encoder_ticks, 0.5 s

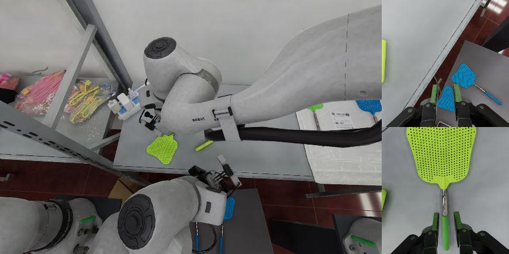R joints 45 50 21 -79 -19 126 -79, 355 167 58, -1 1 -100, 48 88 0, 27. L joints 6 -63 -103 -151 -110 144 45, 139 21 73, 28 -40 -87, -81 -58 0, 27. Camera 66 71 654, 42 6 -91, 7 -100 -3
2558,2612,2291,1145,1837,3476,1144,27,2117,1328,874,332,793,3686,2565,27

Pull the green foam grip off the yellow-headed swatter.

2561,2609,2287,1144,1830,3472,1158,27,2117,1328,874,332,793,3686,2565,27
